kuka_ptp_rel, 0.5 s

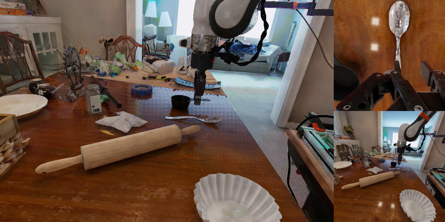R joints -6 9 -10 -136 3 146 -26, 481 -147 92, -1 0 -100, -10 100 0, 36. Camera 477 516 339, 15 -90 -42, -98 -19 7

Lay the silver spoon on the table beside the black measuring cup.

PTP_REL {A1 -0.42, A2 2.89, A3 0.58, A4 0.03, A5 1.53, A6 2.94, A7 -1.29}
GRIP(36.0)
